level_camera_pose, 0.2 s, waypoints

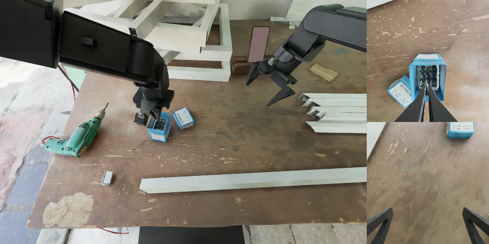R 241 416 353, -42 88 -22, -46 1 89, 99. L -90 438 278, -4 99 -15, -97 0 23, 5. Base. Camera 560, -1 86 51, 100 2 0
R560604338458588478454501589099 L477609320496599485403500523005 B500500500

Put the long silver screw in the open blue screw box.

L477610320496599484403500523000
